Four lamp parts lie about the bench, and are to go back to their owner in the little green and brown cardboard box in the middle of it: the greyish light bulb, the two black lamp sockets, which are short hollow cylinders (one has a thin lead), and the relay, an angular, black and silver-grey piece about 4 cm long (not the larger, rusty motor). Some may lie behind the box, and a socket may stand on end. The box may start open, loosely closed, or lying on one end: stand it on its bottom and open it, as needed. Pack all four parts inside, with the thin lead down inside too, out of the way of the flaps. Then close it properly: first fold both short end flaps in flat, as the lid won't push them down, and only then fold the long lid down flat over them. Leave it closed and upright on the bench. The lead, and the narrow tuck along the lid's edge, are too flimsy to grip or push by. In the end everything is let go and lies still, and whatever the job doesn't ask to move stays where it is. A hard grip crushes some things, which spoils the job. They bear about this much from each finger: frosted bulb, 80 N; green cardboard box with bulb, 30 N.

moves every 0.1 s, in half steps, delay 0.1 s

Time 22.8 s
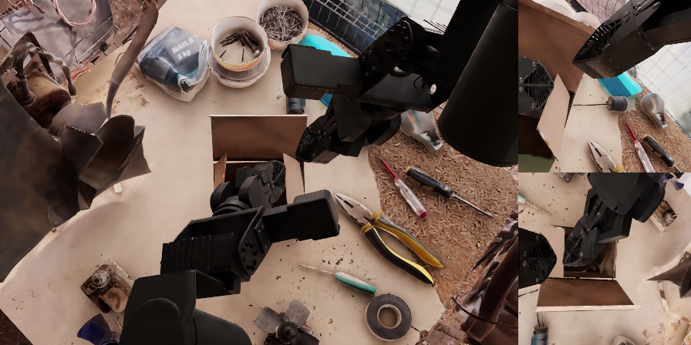C569 R513666317459591496491500600000e607612282 L505680317531567567533558426000e429653225

hold
hold
hold
R494506497500508500500 L476504497500500514500
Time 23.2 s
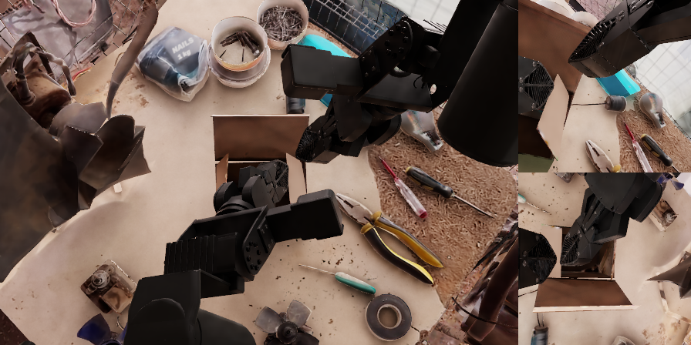C569 R513666317459591496491500600000e606613282 L506680317531567567533558426000e428652227

R489510495500516498500 L452506494501500526500
R474518483500510500500 L446504495500502530500
R464526479 L450506494500504530500
R468542482 L460504497501504528500e486474529
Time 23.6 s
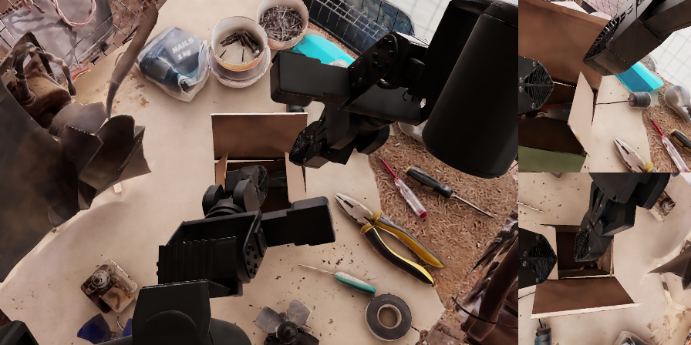C569 R510669317460591501499499600000e603616283 L497682316520572566522562425000e425647232

R469552486e482520498 L466504498501504526500e497482526
R479558489e490516497 L480506498499502522500
R489550493 L484502500500502518500
R509524495 L484494502501502510500e497500494
